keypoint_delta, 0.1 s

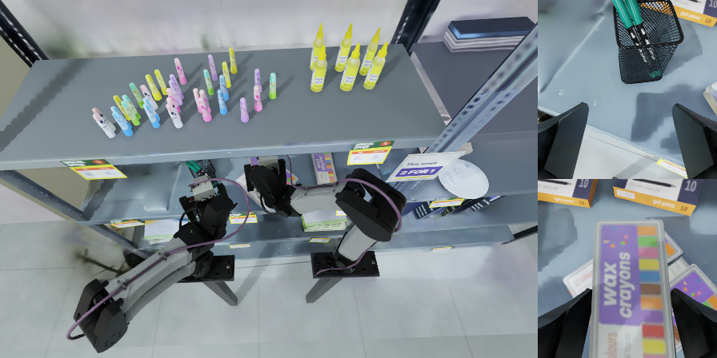R -24 779 498, -20 39 90, 98 2 20, 80. L -219 785 410, -38 28 88, 92 0 39, 86. Camera 880, 0 85 52, 100 1 0

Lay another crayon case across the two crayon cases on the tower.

R513490503471491470430489502 L500500500504500502496500498
